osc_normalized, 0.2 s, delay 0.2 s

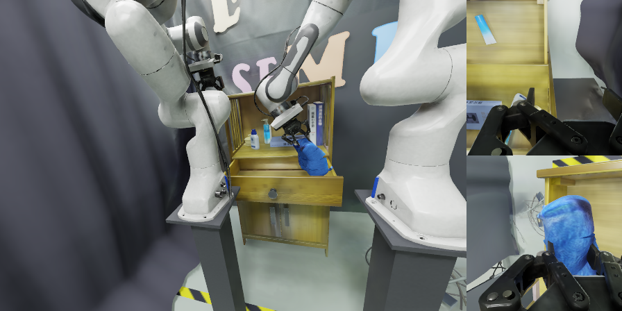R 310 -66 111, -1 -54 -84, 2 84 -54, 44. L 342 381 371, 15 0 -99, 0 100 0, 88. Camera -524 -5 348, 89 33 -30, 30 -94 -14

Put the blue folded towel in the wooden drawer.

[0.007, 0.025, -0.196, -0.002, -0.005, -0.006, 0.86, 0.000, 0.000, 0.000, 0.000, 0.000, 0.000, -1.00]
